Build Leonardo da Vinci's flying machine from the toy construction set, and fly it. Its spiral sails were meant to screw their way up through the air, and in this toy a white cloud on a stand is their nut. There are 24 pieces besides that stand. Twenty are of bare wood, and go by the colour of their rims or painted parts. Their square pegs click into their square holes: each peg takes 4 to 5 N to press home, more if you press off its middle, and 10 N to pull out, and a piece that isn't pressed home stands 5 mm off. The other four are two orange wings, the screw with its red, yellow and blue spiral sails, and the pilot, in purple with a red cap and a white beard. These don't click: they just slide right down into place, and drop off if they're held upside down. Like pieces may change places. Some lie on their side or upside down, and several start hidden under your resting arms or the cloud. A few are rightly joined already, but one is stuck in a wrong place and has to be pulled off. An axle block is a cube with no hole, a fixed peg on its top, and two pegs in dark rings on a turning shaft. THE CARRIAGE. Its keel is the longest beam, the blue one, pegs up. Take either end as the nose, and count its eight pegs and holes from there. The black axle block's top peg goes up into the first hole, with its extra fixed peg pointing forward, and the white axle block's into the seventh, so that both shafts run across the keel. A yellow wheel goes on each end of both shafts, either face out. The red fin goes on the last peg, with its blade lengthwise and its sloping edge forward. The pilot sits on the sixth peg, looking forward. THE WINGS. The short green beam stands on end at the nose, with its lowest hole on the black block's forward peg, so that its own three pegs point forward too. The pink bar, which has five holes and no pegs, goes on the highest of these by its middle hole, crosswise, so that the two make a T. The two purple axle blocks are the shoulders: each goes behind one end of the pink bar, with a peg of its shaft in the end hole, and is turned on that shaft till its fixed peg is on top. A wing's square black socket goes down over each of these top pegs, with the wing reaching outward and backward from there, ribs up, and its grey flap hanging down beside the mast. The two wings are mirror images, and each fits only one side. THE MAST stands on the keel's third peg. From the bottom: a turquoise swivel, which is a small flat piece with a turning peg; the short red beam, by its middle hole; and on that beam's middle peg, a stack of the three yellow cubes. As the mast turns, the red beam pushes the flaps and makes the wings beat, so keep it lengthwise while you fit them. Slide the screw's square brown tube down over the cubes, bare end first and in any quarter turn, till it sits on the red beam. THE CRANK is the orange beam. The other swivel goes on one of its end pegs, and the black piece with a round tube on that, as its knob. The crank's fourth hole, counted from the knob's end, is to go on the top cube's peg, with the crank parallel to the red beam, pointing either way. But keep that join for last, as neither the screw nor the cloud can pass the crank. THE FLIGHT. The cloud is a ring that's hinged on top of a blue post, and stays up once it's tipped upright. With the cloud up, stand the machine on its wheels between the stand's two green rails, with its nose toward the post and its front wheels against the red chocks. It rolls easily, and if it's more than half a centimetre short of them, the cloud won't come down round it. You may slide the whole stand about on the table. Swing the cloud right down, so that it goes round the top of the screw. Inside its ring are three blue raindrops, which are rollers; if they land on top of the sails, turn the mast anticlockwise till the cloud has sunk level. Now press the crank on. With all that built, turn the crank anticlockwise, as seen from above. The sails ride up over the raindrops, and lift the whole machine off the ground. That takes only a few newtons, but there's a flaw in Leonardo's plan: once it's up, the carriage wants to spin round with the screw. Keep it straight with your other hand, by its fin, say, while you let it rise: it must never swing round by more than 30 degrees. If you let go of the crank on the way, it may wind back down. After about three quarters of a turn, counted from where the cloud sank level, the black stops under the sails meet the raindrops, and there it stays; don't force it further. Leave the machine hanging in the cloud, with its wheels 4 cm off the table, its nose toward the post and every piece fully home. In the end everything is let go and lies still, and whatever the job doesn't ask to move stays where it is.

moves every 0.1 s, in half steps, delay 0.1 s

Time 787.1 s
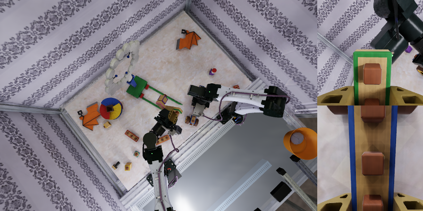C583 R558727275493597475404500527031 L517670264563509577556564447031

L489508501448476459490
L490504499450476460490
L490504497451476459490
L488502498451476459490
L487504497451474459490
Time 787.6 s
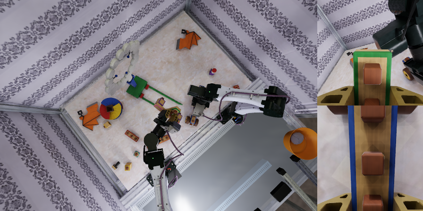C583 R558727275493597475404500527031 L515670263556517581574536442031

L490504497451474459490
L490504494453474460490
L490504494453474460490
L490504494455472460490
L491502492455472460490
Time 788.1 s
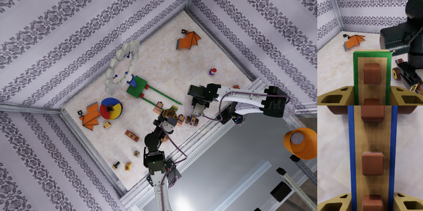C583 R558727275493597475404500527031 L513668263548526584587502450031

L491502492457470461490
L489500491457470461490
L492502494468476470490
L494506495477484481490
L497508497486490488490
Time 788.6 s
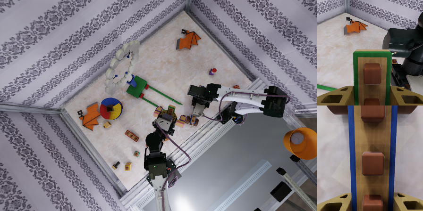C583 R558727275493597475404500527031 L512667262542534584591479464031

L498504499491494492490
L500498500494496495490
L500498500497496495490
L500496500
L502496501
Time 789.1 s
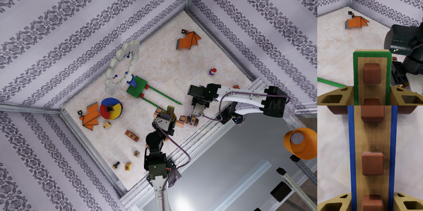C583 R558727275493597475404500527031 L512669261541537584591475467031

L502496501
L502496501
L502496501
L502496501
L502496501
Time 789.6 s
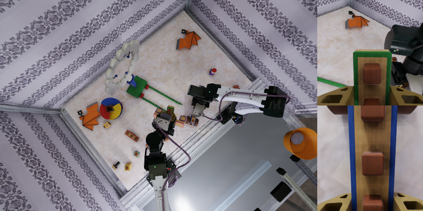C583 R558727275493597475404500527031 L512669261540537584591474468031

L500494500
L500494500
L500496500
L500494500
L500494500
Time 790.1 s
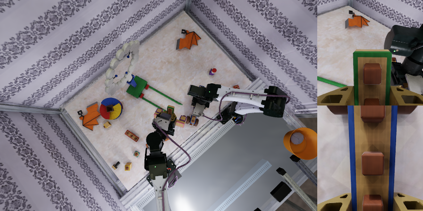C583 R558727275493597475404500527031 L512669261540537584591473469031

L500494500
L500494500
L500494500
L500496500
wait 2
R500480500 L497498497489492491490
R500462500 L495496496480484483490
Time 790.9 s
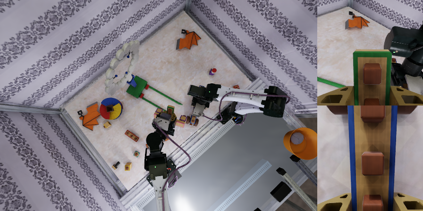C583 R558727275493597475404500527031 L512668261540537584591472469031

R483446501504508511490 L492494494472478474490
R463430503508516525490 L491500492468472470490
R445422503509524539490 L488512490462468468490
R431416502510528547490 L488518490460468467490
R418418504506530552490 L488520490459466465490
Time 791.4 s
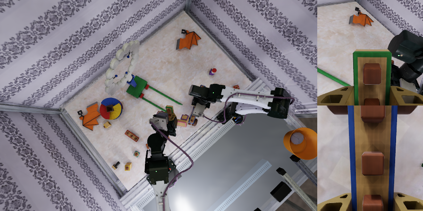C583 R555721275483596480407491536031 L511663260534542584588454487031

R414422506505530554490 L486522491457464467490
R410424508502530557490 L485526493457462467490
R408424507501530558490 L484530494456462468490
R408424507498530561490 L482534493456460468490
R405422507495530561490 L484534494458460470490
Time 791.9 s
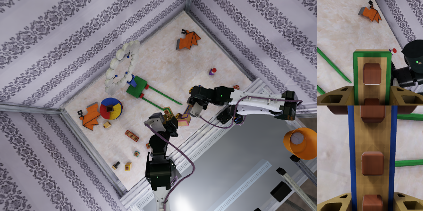C583 R544713275458589486420470551031 L509660258526551582577438514031

R403418507494528566490 L485532493458458470490
R397410508492526569490 L484532491459458471490
R395406506489524572490 L482532490461456472490
R393398507490524575490 L481532489461454472490
R391394505487522578490 L482532490462454473490
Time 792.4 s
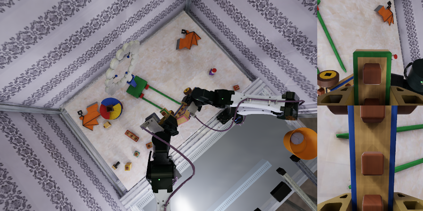C583 R534711275438578490436457564031 L508659257518560578560430539031

R390390504486520579490 L481532492461452475490
R388390506483520580490 L481532489462450476490
R388392503483518580490 L479534488462450476490
R391396502480514580490 L479534485463448479490
R393394499479514581490 L476534485464448480490
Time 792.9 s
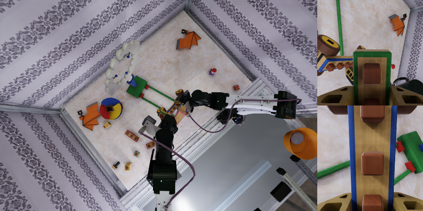C583 R520707275418557492458450576031 L506657255509568573535430562031

R412402496477512583490 L476538485466446482490
R432408490478508586490 L474544484466446485490
R462412492480508583490 L479548488469448487490
R483408496483506577490 L482550493472454490490
R496408499485506568490 L485550496472460492490
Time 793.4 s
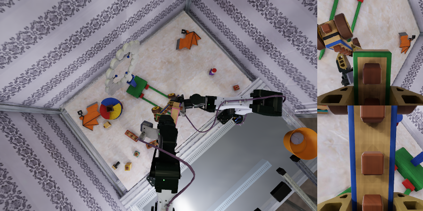C583 R511709273405529493479453586031 L503657254497576565503436576031

R498416499488504555490 L485544496477468496490
R493420499494502545490 L488544498480476499490
R490422499498500537490 L491546498482482500490
R488424498499500533490 L493548502483486501490
R490426499500500531490 L493548502482490503490
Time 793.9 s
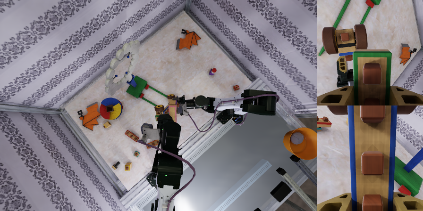C583 R512708273402519494486456588031 L503659254493579561491438578031

R490426499500500531490 L495554503482494506490
R488426498500500531490 L495558506482494506490
R488426498500500531490 L496556505482496506490
R488426498500500531490 L495554506483496504490
R488426498503500531490 L494550508485496506490
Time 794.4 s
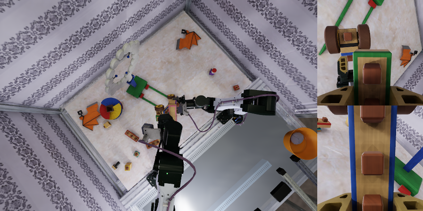C583 R512708273402519494486456589031 L503660254492579560488439579031

R488426498503500531490 L492548506485498506490
R488426498503500531490 L492548506485498506490
R488426498503500531490 L494548508485498506490
R488426498503500531490 L494548508485498506490
R488426498503500531490 L494548508485498506490
R488430498501500530490 L494548508485498506490
R490436499502500528490 L494548508485498506490
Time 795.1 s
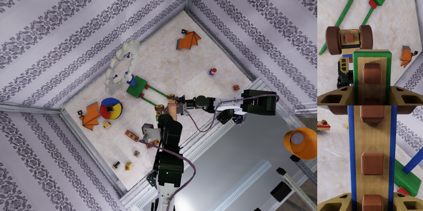C583 R511706273402516494487456589031 L503661254492580560488440579031

R492444501502500523490 L493540505488498505490
R493452502502500520490 L496522502493498505490
R493458502503500518490 L496504499
R493456502503500518490
R493458502503500518490
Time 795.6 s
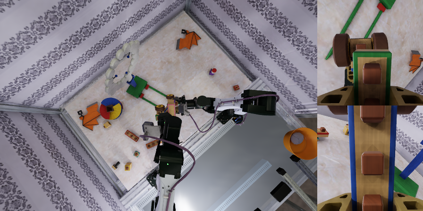C583 R511704273401512494489456589031 L503667255489583555489444582031

R495460503503500515490
R495460503503500515490
R495460503503500515490
R495462503503500515490
R495462503503500515490
R495460503503500515490
R495460503503500515490
R495462503503500515490
R495462503503500515490
R495462503503500515490
R495462503503500515490
R495448503503500521490
R495438503505500525490
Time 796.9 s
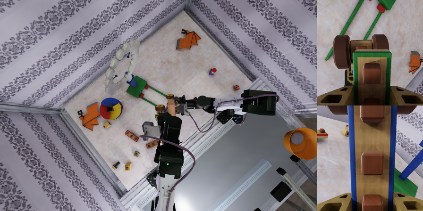C583 R511703273401511494489455589031 L503666255489583555489444582031

R496444502505500522490
R496454502505500519490
R496470502504500511490
R496482502502500507490
R496492502502500501490
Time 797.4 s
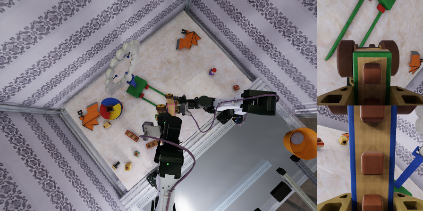C583 R510699273400505494492454588031 L503666255489583555489444582031

R496498502501500498490
R496498502
R496498502
R496498502
R496498502
R496498502
R496498502
R496494502
R497492503
R499492502
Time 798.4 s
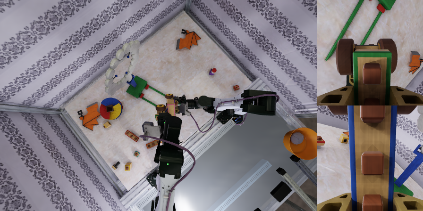C583 R510700273400506494491454589031 L503666255489583555489444582031

R499490502
R499490502
R499490502
R499490502
R499490502
R499490502
R499490502
R499490502
R499490502
R499492502
R499494502
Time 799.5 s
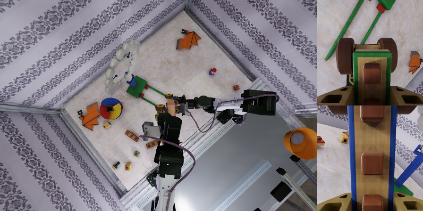C583 R510700273400506494491454589031 L503666255489583555489444582031

R500494500
R500494500
R500494500
R500494500
R500494500
R502494501
R500494500
R502494501
R502494501
R500494500
R500494500
R500494500
R500494500
R502494501
R502494501
R502494501
R500494500 L502506501
R500494500 L503512503
R500494500 L505518504
R500494500 L503510505
R500494500 L504506511
R501494498 L503502515508498499490
R500496500 L503500515508498499490
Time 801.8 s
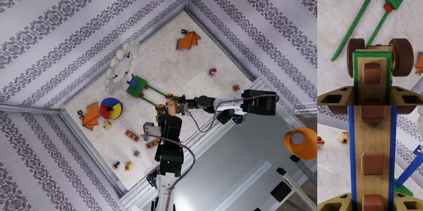C583 R510699273400506494492454588031 L503671253489585552490447584031

L501496517508498499490
L500492516508498499490
L500492516508498499490
L500492513507498498490
L500492513507498498490
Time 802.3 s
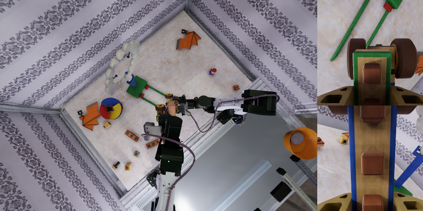C583 R510699273400506493491454588031 L504671254489585552489447584031

L500492513507498498490
L500492513507500498490
L500492513507500498490
L500492513507500498490
L500492513507498498490
L500492513507498498490
L499494510
L499494510
L498496509
L498494509
L498494509
L501496508
L501496508
L499496507
L499496507
L499496507
L498494509
L498494509
L499496507
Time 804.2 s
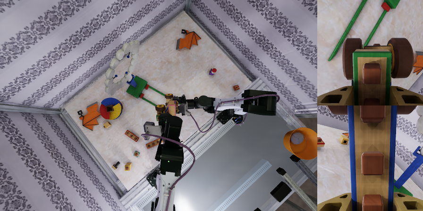C583 R510699273400506493491454588031 L504671255489584553489446583031

L499496507
L499496507
L499496507
L500496506
L500496506
L499496507
L498496506
L499496507
L500496506
L500496506
L498496506
L498496506
L499496507
L500496506
L500496506
L498496506
L495492503
L490490502
L498488506
L504488508
L504488508
L502488507
L499488507
L499488507
L499488507
L499488507
L499490507
L500496506
hold
L502506501
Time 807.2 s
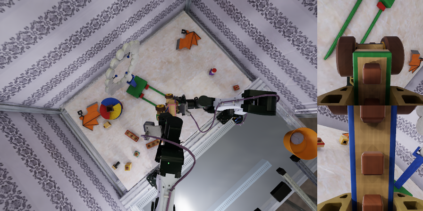C583 R510699273400505493492454588031 L504668255490582556489443582031

L500506503
L500506503
L500506503
L502506501
L502508501
L502508501
L500508503
L499508502
L499508502
L502508501
L502508501
L502508501
L500508503
L500508503
L500508503
L502508501
L502508501
L500506500
L499506502
L500506500
L500506500
L500506500
L500506500
L500506500
L500506500
L500504500
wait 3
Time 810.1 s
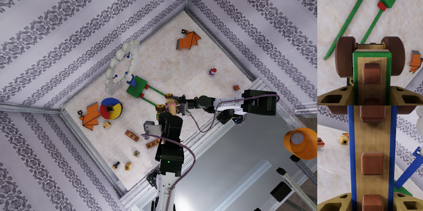C583 R510699273400505493492454588031 L504669256490583555488444582031

hold
L500504500
L500506503
L502510504497500500490
L503512505496500499490
L506516505496502499490
L507514504495502496490
L507510501
L507510501
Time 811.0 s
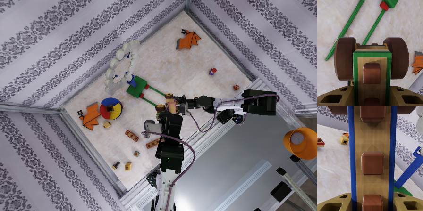C583 R510699273400506493491454588031 L504671257489584553489446583031

L505510504
L500510506
L498510509498502499490
L494508510
L490508512500500500490
R501496498 L488504514
R501496498 L488502514
R501496498 L488500514503502503490
R501496498 L488498511
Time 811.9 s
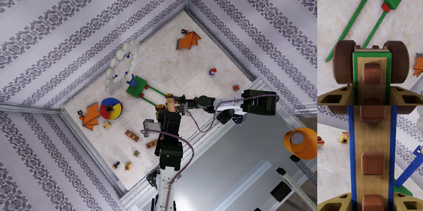C583 R510699273400506494492454588031 L503672257489585552488447584031

R501496498 L488498511
R500496500 L488498511
R500496500 L488498511
R501496498 L488498511
R501496498 L489498509
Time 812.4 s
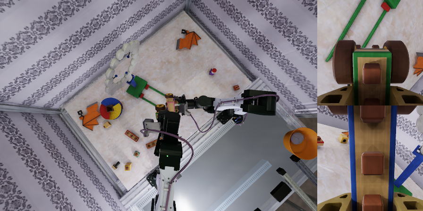C583 R510699273400506494492454588031 L503672258490585552488447584031

R501496496 L491498508
R501496496 L492498506
R502496494 L491498505
R502496494 L492498504
R502496494 L493500502
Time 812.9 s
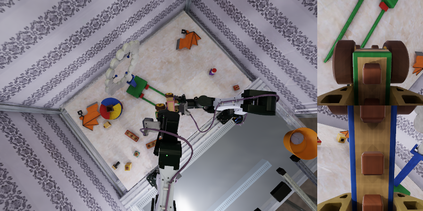C583 R510699274400506496493453588031 L503672259490584553489446584031

R502496491 L493500502
R502496491 L493500502
R502498491 L493500502
R502496491 L493500502
R502496491 L493500502
R502496491 L492500501
R502496491 L494500500
R502498491 L494500500
R502498491 L494500500
R502498491 L494500500
R502498491 L493500499
R502498491 L493500499
R502498491 L494500500
R502498491 L494500500
R501498493 L493500499500498500490
R501498493 L493500499498500499490
R502498494 L494500500497502495490
R502498494 L494500500495504493490
R502498494 L496500499494506492490
R501496493 L497498497494508492490
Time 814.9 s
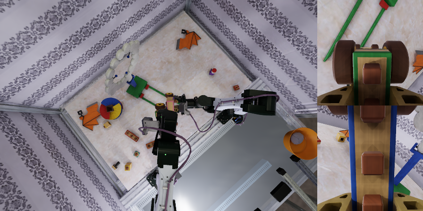C583 R510700274400507496493454589031 L502672259493585553489447584031

R501494493 L497496495494510492490
R501494490 L498498493492510491490
R501494490502496501490 L498498493491510492490
R501494490 L499498492491508492490
R499494492 L501498493492508494490
